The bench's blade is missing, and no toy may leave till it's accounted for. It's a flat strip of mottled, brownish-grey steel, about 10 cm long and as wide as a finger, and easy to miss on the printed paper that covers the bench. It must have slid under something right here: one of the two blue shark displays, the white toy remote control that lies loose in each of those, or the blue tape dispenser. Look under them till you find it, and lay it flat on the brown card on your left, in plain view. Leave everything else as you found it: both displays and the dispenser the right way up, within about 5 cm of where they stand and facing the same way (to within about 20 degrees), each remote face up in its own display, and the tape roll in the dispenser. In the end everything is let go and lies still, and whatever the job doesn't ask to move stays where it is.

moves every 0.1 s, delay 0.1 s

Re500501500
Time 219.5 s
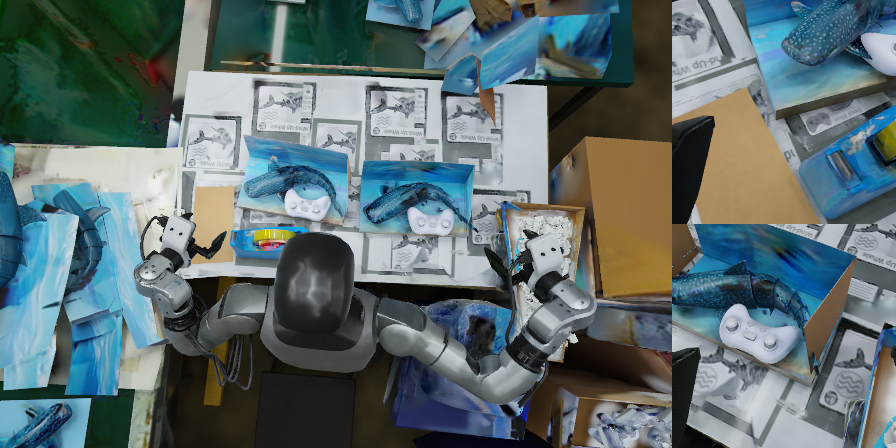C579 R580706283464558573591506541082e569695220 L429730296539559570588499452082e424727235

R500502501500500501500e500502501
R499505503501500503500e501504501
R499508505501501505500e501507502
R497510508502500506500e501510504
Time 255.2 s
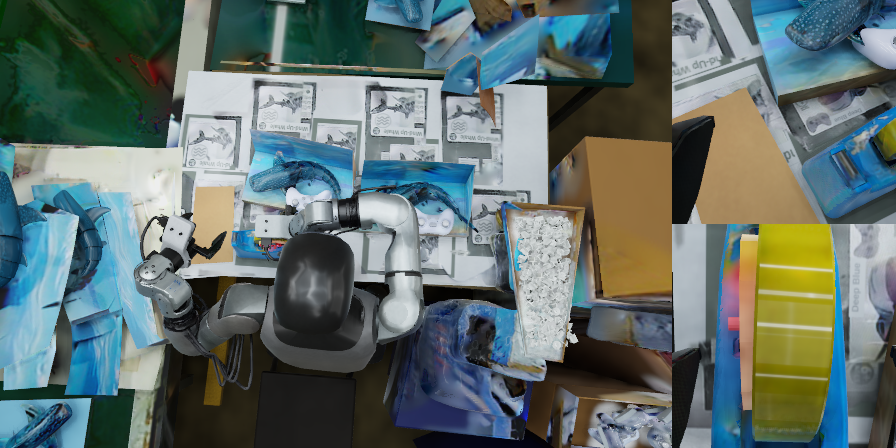C579 R469748291454589500504502600081e529693292 L429730296539559570588499452082e424728235

R551472493499498500500
R552476494499497499500
R554483500499497497500
R555488506500497495500e543491475
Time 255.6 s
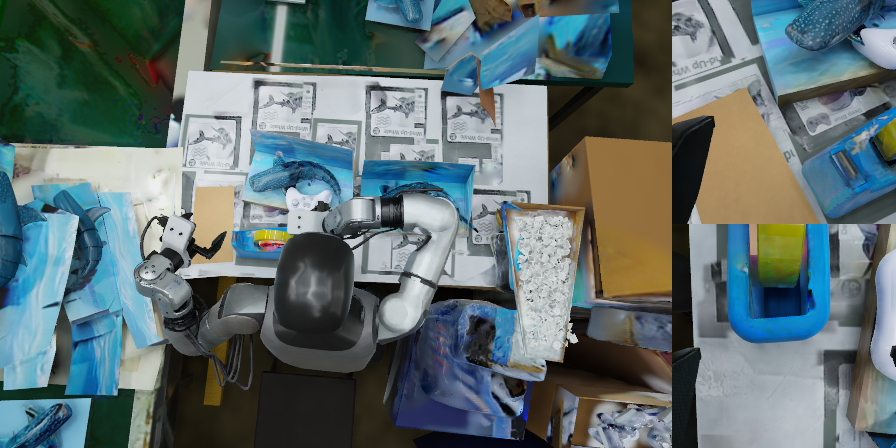C579 R489740290455589499504504600081e547687288 L429730296539559570588499452082e424728235

R556491511501498494500
R557492514502498493500
R558494514503498493500
R558497511502498493500
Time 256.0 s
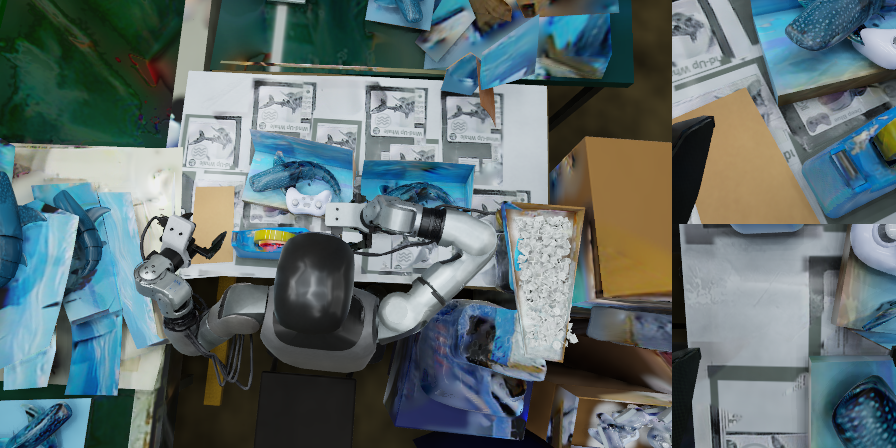C579 R507738294461592498505504600081e560684278 L429730296539559570588499452082e424728235

R559500508501498492496
R559502506501497492500
R560504504501497492494
R562504505502499492495
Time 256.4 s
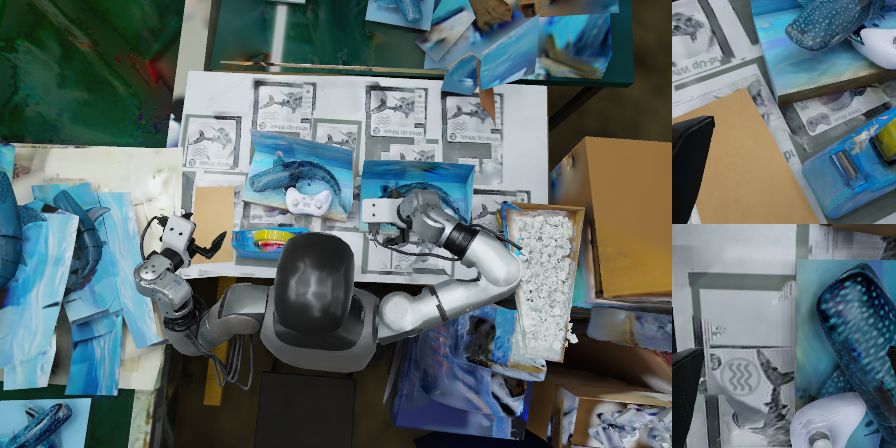C579 R528738296469595498504503600078e568681265 L429730296539559570588499452082e424728235

R560504504501499492494
R559504503501499492500
R550503503501499493500
R542502503501499494500
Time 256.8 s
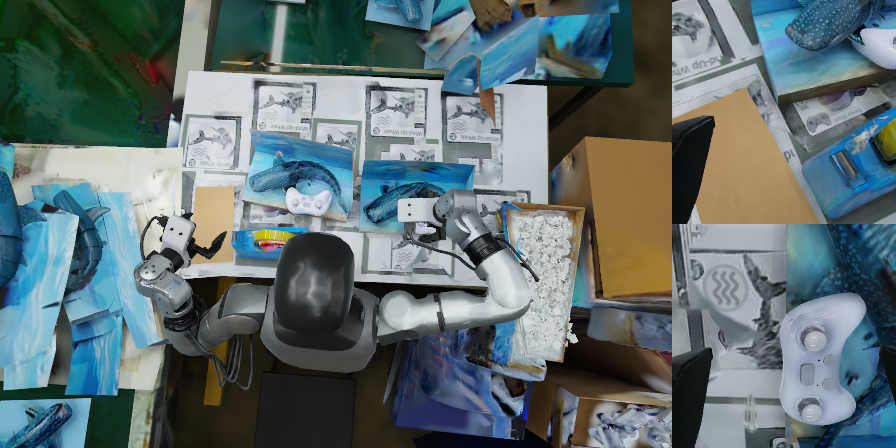C579 R550740297478598499504502600071e571681256 L429730296539559570588499452082e424728235

R525500502501499497500
R513499501
R505499500
R503499500
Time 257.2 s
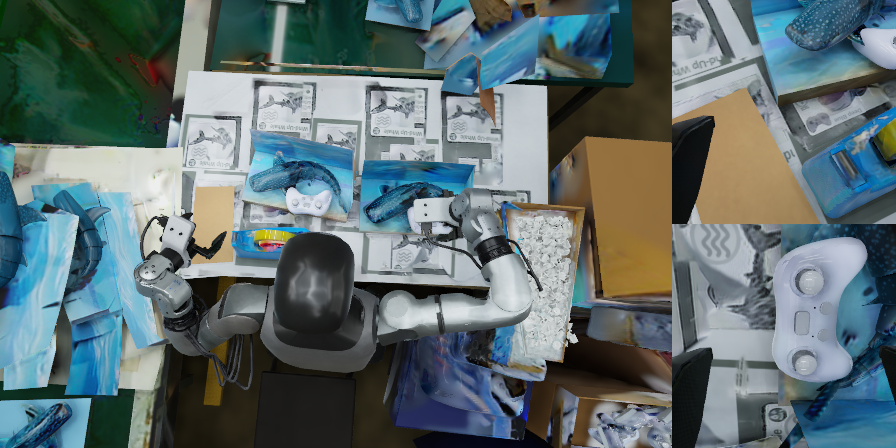C579 R556740298481598499502502600071e571681255 L429730296539559570588499452082e424728235

R503499500
R503499500
R503499500
hold
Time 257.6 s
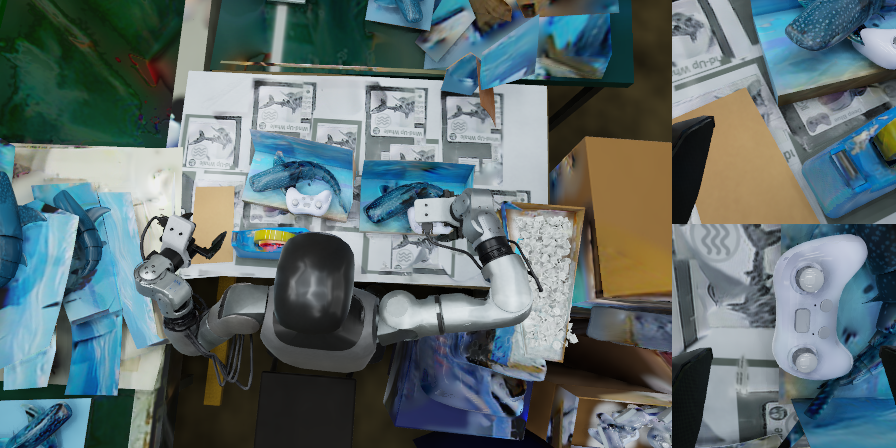C579 R556740298481598499503501600071e571680254 L429730296539559570588499452082e424728235

hold
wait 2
R502510502
R503519503
R505532505
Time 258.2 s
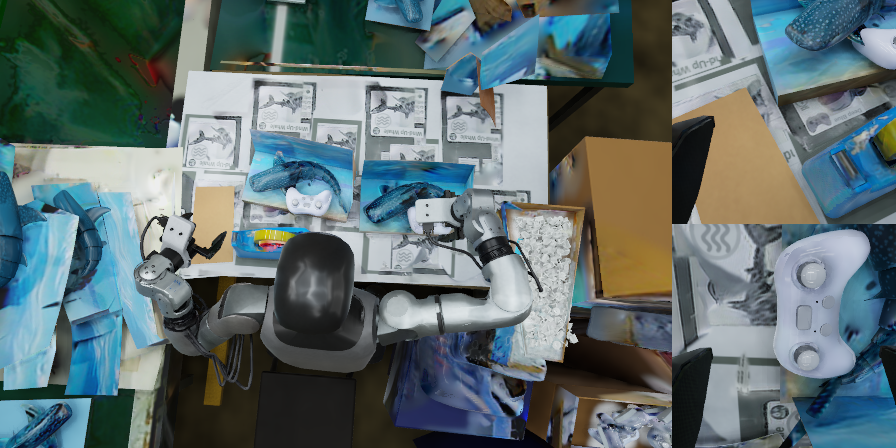C579 R557742298481598499504502600071e571681255 L429730296539559570588499452082e424728235

R506538506
R505537506
R504532505
R501528504
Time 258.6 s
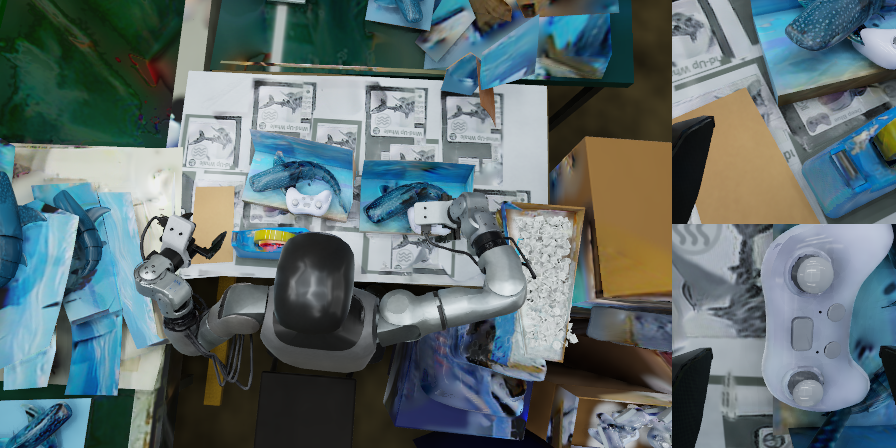C579 R558756299481598498503502600071e571687260 L429730296539559570588499452082e424728235

R499526503
R498524502
R497523501
R498515500
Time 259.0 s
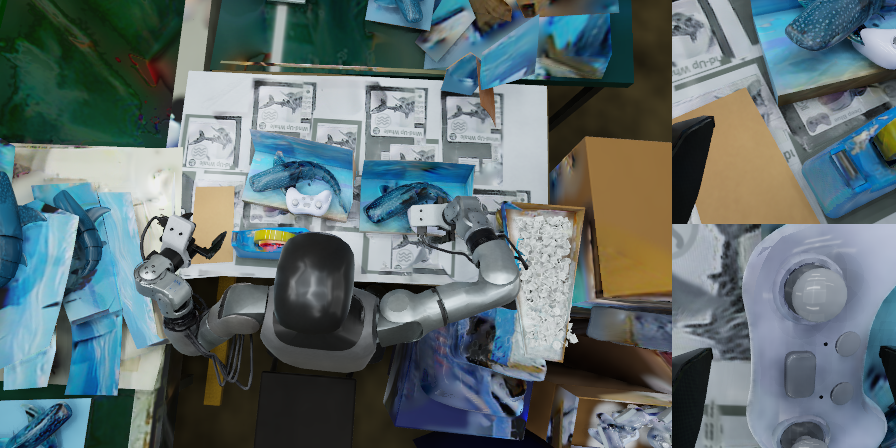C579 R558764300481598499503502600071e570691263 L429730296539559570588499452082e424728235

R500507500
R501501500500501499492
R500501500500501500492
R499501500500500500484
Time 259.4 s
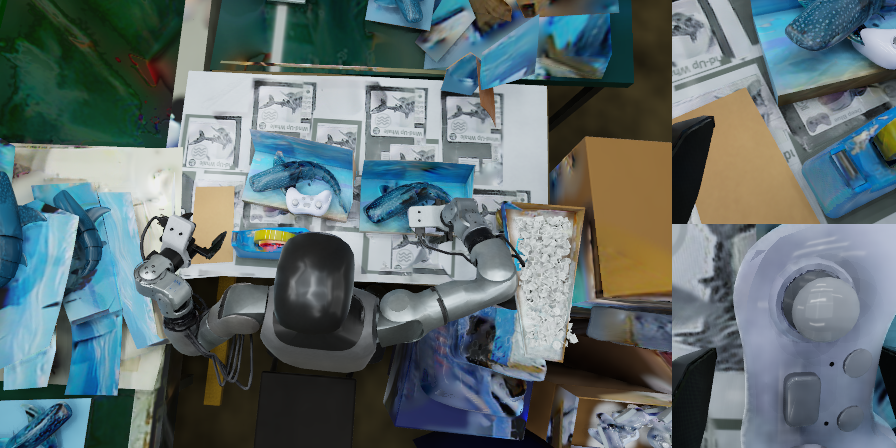C579 R558766300482598499504502600066e570692264 L429730296539559570588499452082e424728235

R497500500500499501484
R498500499500500500484
R499500499499500500484
R500500499500500500492
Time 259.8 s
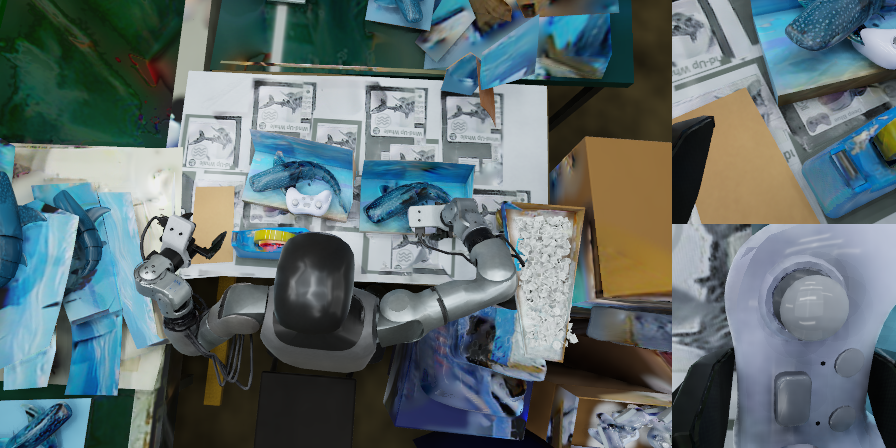C579 R558766300482598500504501600052e570692264 L429730296539559570588499452082e424728235

R501500500500500500492
R499500500500500500492
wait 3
R500491498
R500481497
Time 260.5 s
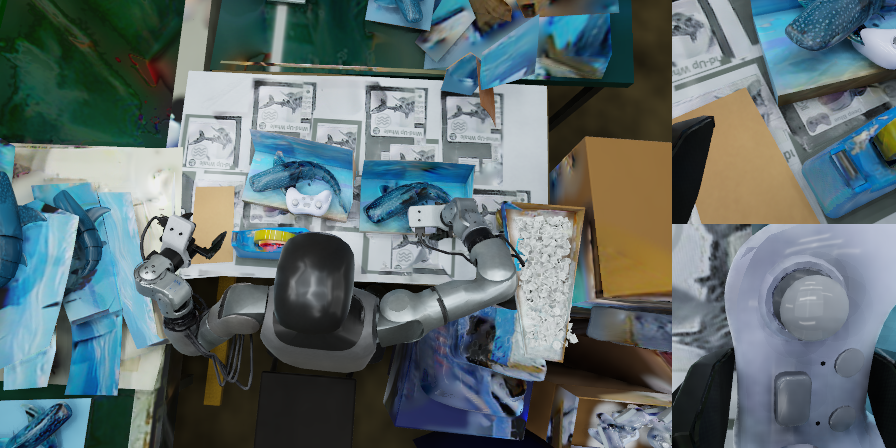C579 R558766300483598500505501600052e570691263 L429730296539559570588499452082e424728235

R498469497
R496463499
R496455505
R496450510
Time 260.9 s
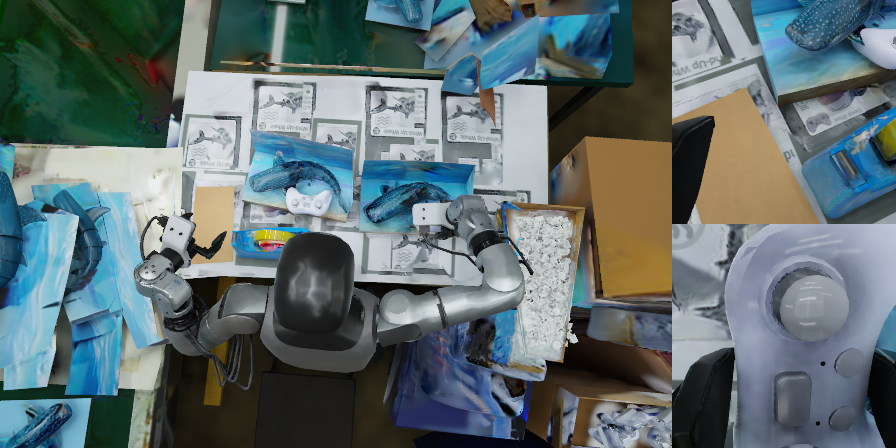C579 R559753300483599500505501600052e571686261 L429730296539559570588499452082e424728235

R497460527506501501490
R499473539510502501490
R502485541511503501490
R503489538510502500490
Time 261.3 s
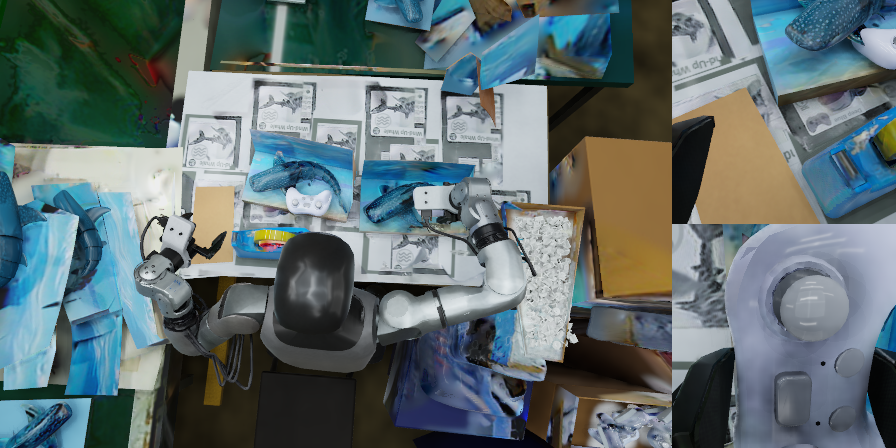C579 R558743310482598507505494600052e570684262 L429730296539559570588499452082e424728235

R502492524507501500490
R502494513504501500490
R502495506
R500495505
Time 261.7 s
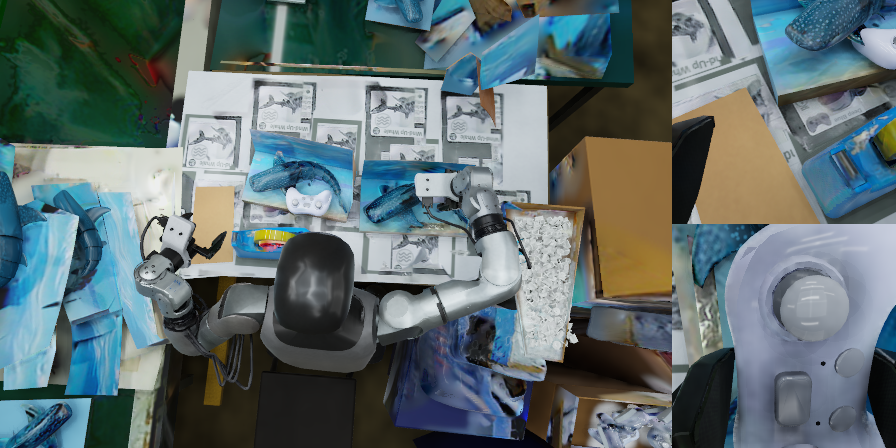C579 R558742315482598511507490599052e569685265 L429730296539559570588499452082e424728235

R499496504
R499496504
R499497503
R500498502
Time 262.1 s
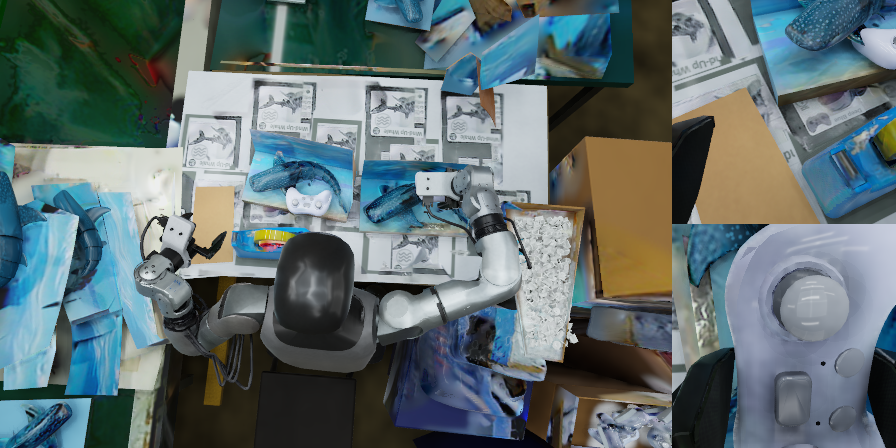C579 R558742315482598512507489599052e569685265 L429730296539559570588499452082e424728235

hold
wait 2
R499502488
R499504476
R496508457
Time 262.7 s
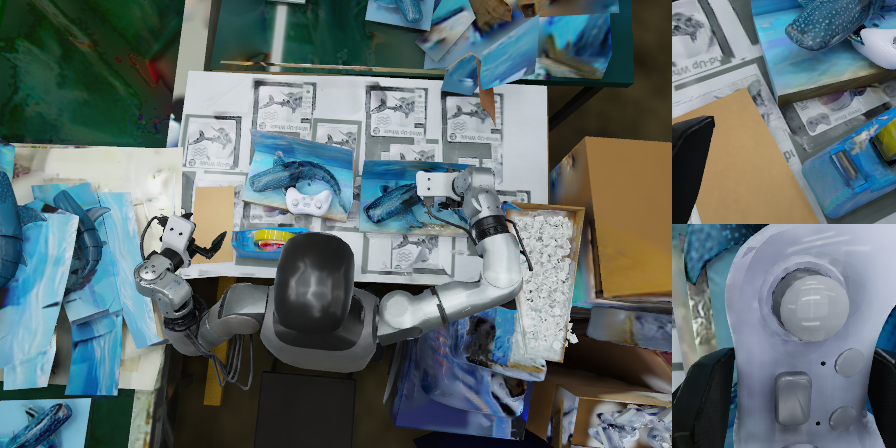C579 R559741314483598514508487599052e569684262 L429730296539559570588499452082e424728235

R492512446
R491517439498498502490
R491522438498498502490
R496532447497497502490
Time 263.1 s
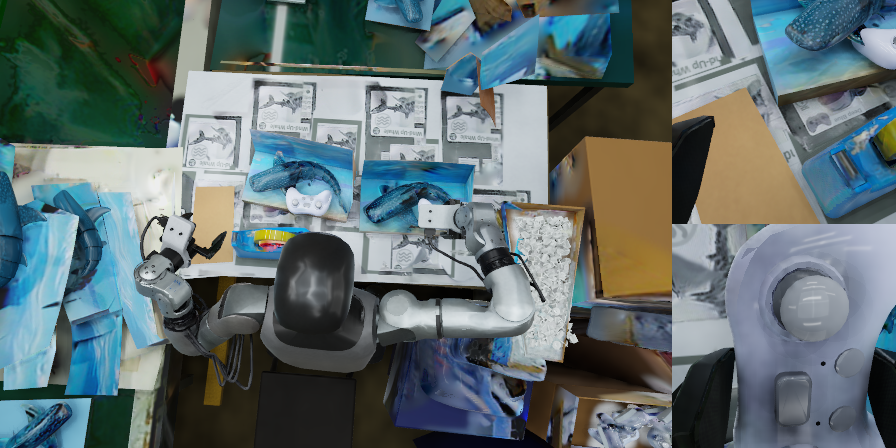C579 R560745294484598515509486599052e571679249 L429730296539559570588499452082e424728235

R502540457497497502490
R508546466496497502490
R514548470496499501490
R515542476497500500490
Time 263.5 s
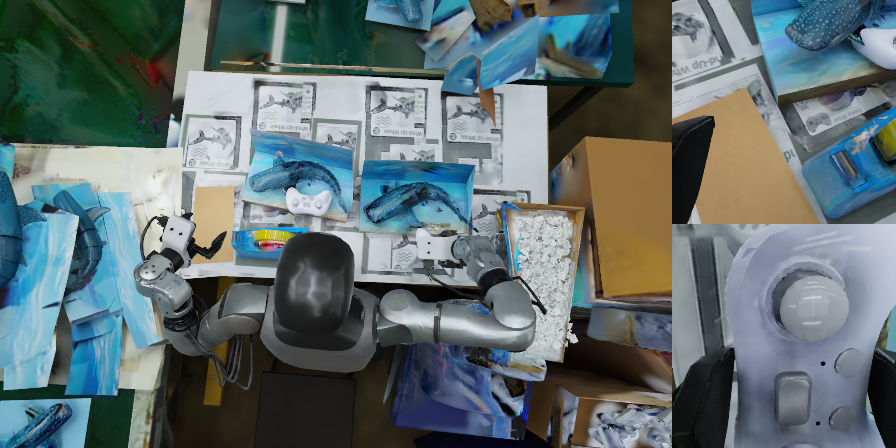C579 R561759283481597513505488599052e571680245 L429730296539559570588499452082e424728235

R514535478497501500490
R510525483497501500490
R506520485497501500490
R505517488497501500490
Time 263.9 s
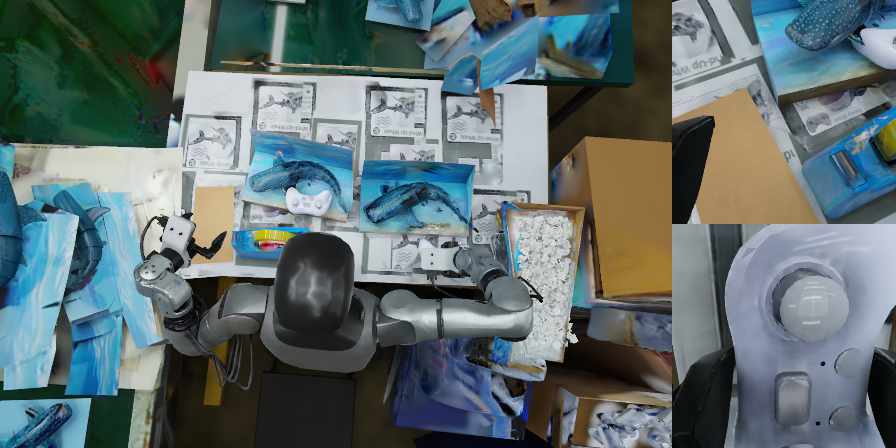C579 R565769279482597513505488599052e573684249 L429730296539559570588499452082e424728235

R504516488497501500490
R503511489497501500490
R502507488497501499490
R501505488496501500516
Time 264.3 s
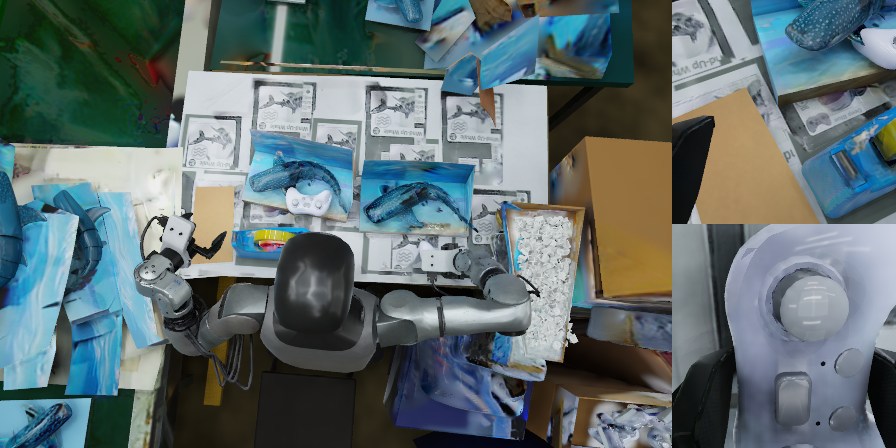C579 R566772279482597513505488599052e573686251 L429730296539559570588499452082e424728235

R501505488496501500516
R500504488496501501511
R500504488496501500500
R500503491
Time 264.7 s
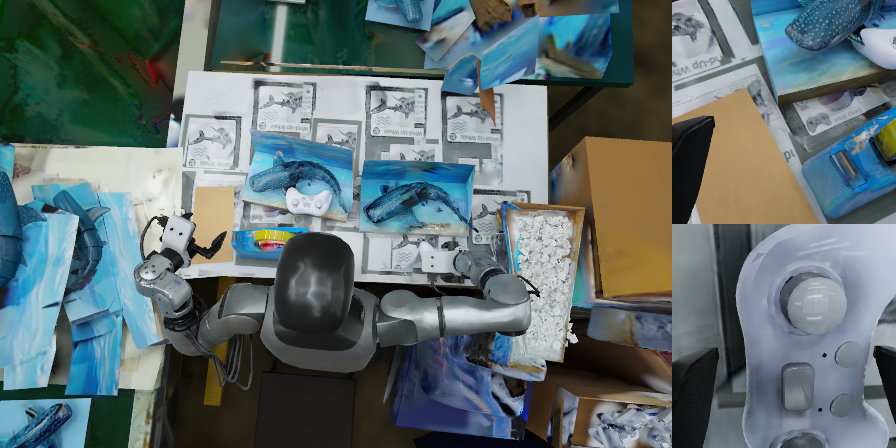C579 R566772278482598512505489599066e573686251 L429730296539559570588499452082e424728235

R500502494
R500501497
R500500498
hold
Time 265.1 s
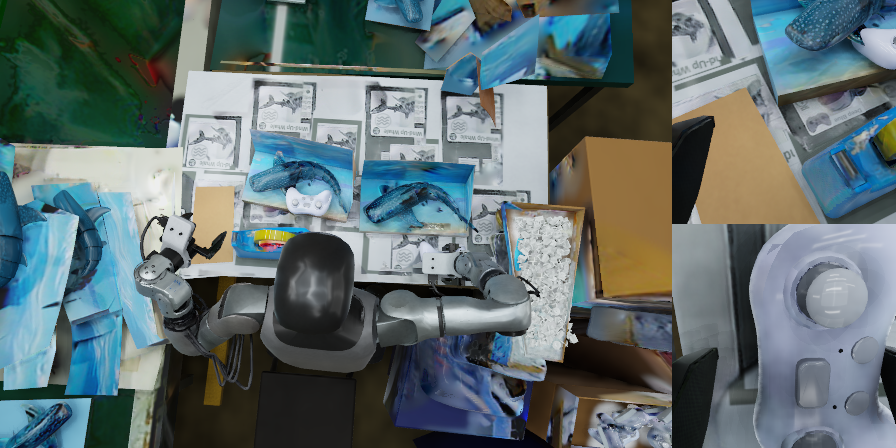C579 R566773277483598511506490599066e573686250 L429730296539559570588499452082e424728235

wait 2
R502490498
R504481497
R501469500
R498463503
R487466516497498501492
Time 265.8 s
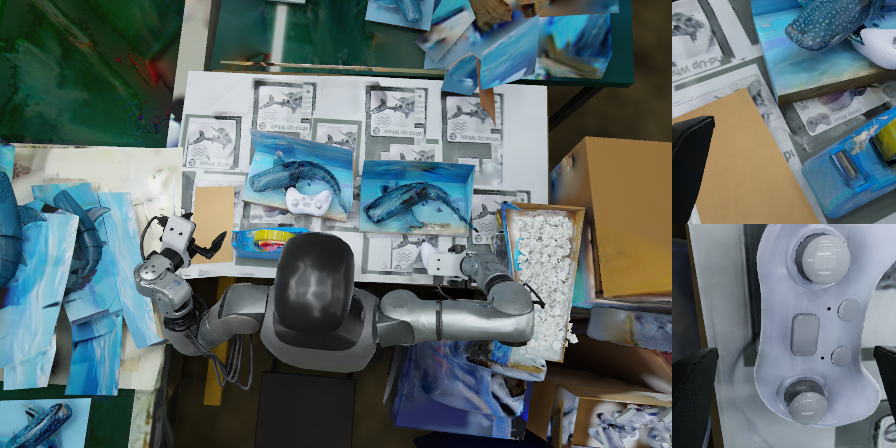C579 R569765275484598510507491599066e572682247 L429730296539559570588499452082e424728235

R476472528493497500492
R469478540491497499487
R469481542490498498491
R476489545491500498484
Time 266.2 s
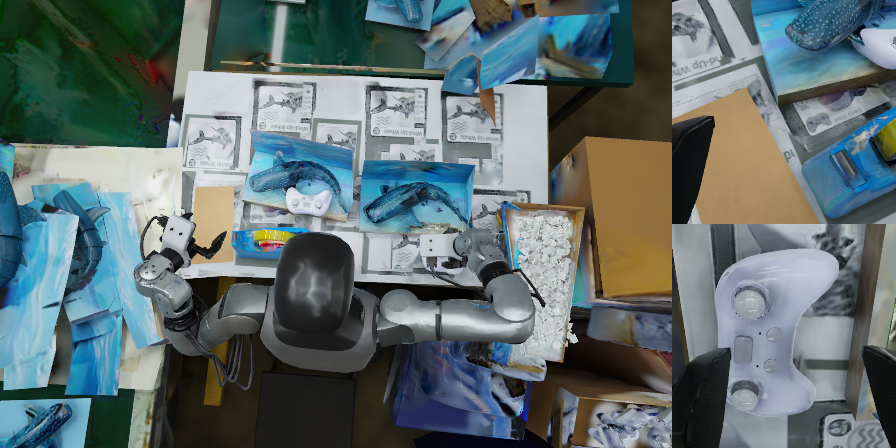C579 R559755287484599498501502600051e571682251 L429730296539559570588499452082e424728235

R484495547492501498488
R495499543495502498487
R498500538498502499493
R501498524
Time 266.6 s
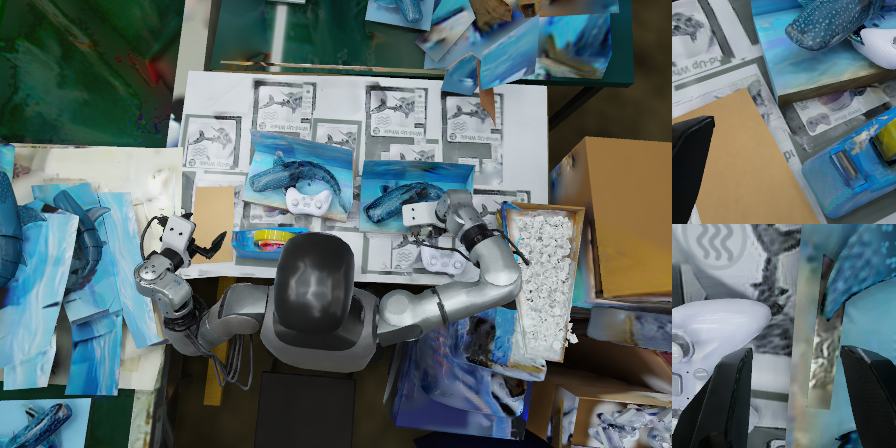C579 R554756299487598487501513599034e570688265 L429730296539559570588499452082e424728235

R500496516
R499494510503500500500
R497494509503500500500
R496495509503499501500
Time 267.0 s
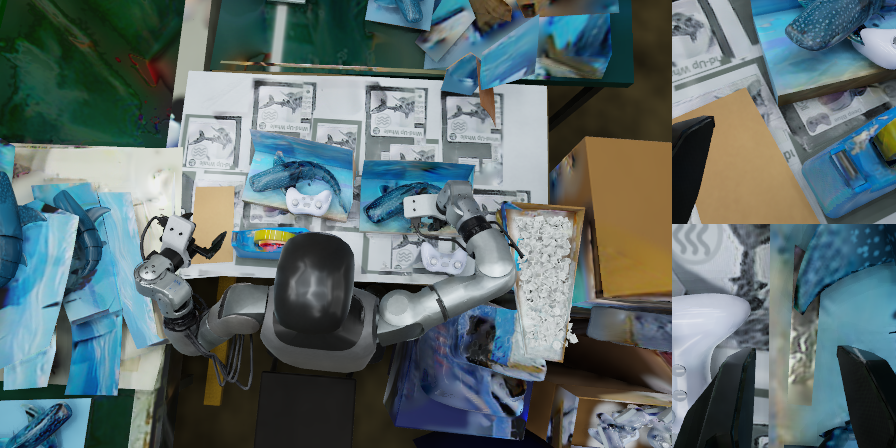C579 R555757301487598486502514599034e568689267 L429730296539559570588499452082e424728235

R496495508503499501500
R497496506
R499497504
R499499502
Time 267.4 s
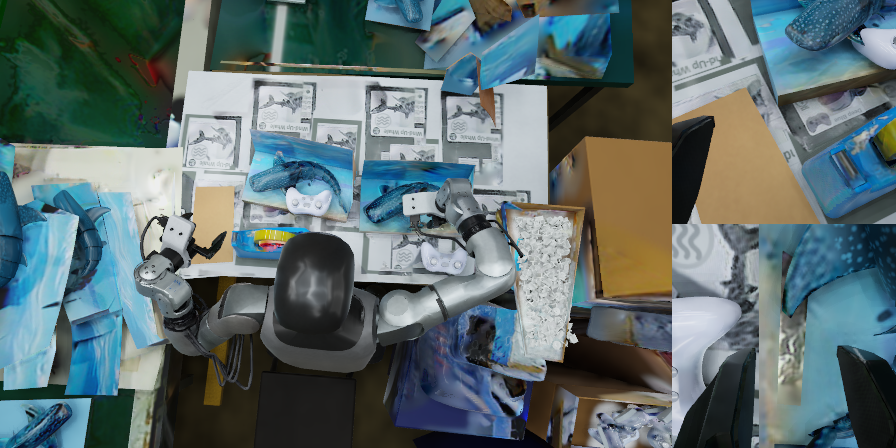C579 R554756303486598488501512599034e568689268 L429730296539559570588499452082e424728235

hold
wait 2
R505511499
R511522497500501500500
R514528496500502500494
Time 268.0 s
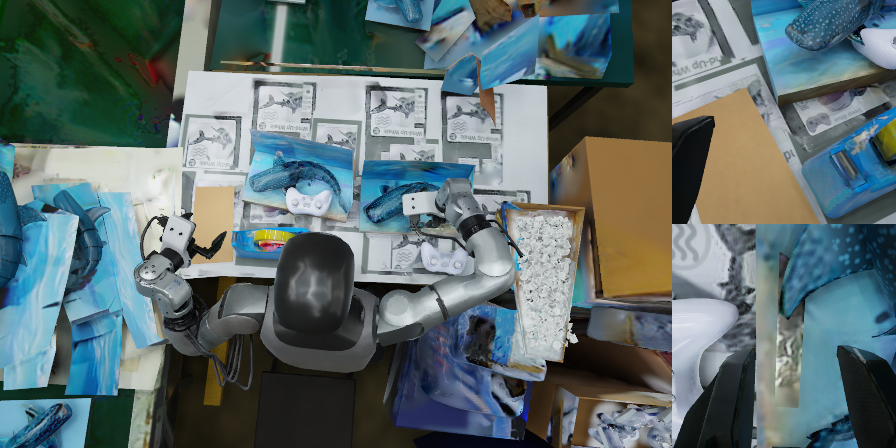C579 R555759302485598488502512599034e568690268 L429730296539559570588499452082e424728235

R515527496500502499494
R510521497
R507517497
R504514497
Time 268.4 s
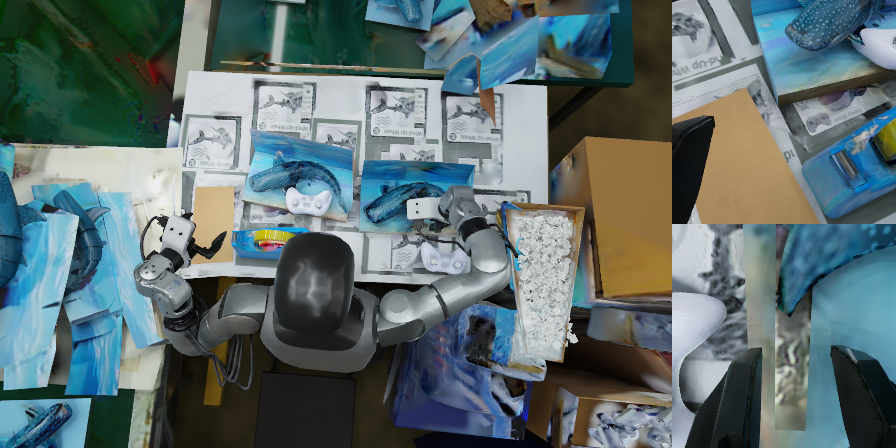C579 R558766302485598489503511599028e568694269 L429730296539559570588499452082e424728235

R504514496
R503510496
R504507497
R503507496499500499494
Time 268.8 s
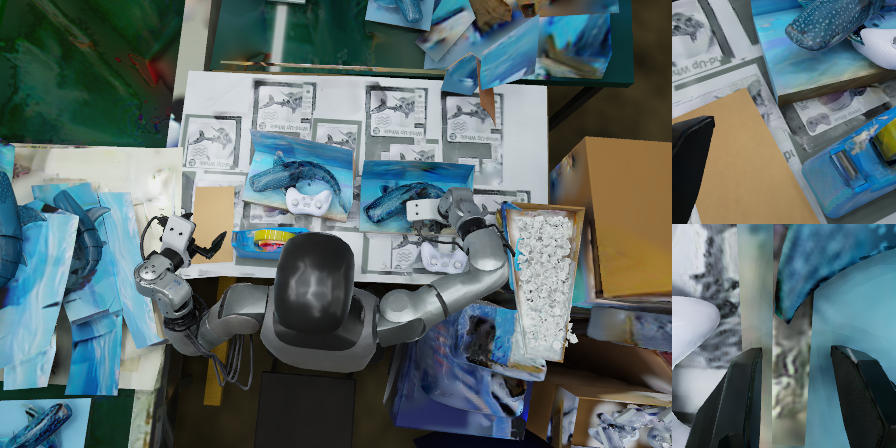C579 R558768302485598489503512599028e568696269 L429730296539559570588499452082e424728235

R503506496499500499494
R503506496500500499488
R503507496500500498488
R502507497500500498489
